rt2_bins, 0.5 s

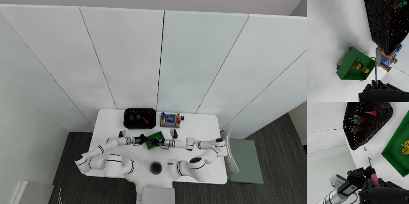R 236 45 177, 17 89 -43, -35 -35 -87, 14. L 263 76 156, 30 -71 -64, 75 -24 62, 3. Camera -141 22 1462, 50 1 -86, 3 -100 1

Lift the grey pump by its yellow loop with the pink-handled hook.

0 128 128 128 128 128 128 255 127 127 128 128 128 129 181
